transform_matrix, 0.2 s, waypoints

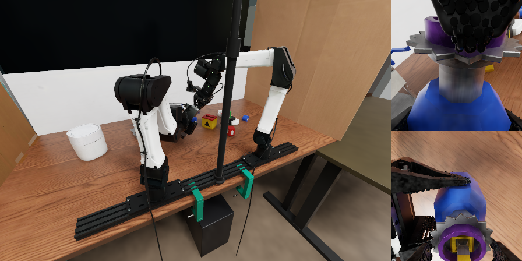R 270 -40 218, 19 41 -89, 64 -74 -20, 43. L 282 -12 156, 65 -73 -21, -74 -54 -39, 54. Camera -386 284 528, 77 -37 -51, -43 -90 0
right matrix: 0.745 0.640 0.188 0.270 0.534 -0.741 0.408 -0.040 0.400 -0.204 -0.893 0.218; gripper: 0.043
left matrix: -0.173 -0.744 0.645 0.282 -0.408 -0.542 -0.735 -0.012 0.897 -0.390 -0.209 0.156; gripper: 0.054

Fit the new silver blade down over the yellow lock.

right matrix: 0.732 0.660 0.168 0.266 0.550 -0.718 0.427 -0.051 0.403 -0.220 -0.888 0.234; gripper: 0.042
left matrix: -0.174 -0.744 0.645 0.282 -0.407 -0.542 -0.735 -0.012 0.897 -0.391 -0.209 0.156; gripper: 0.041
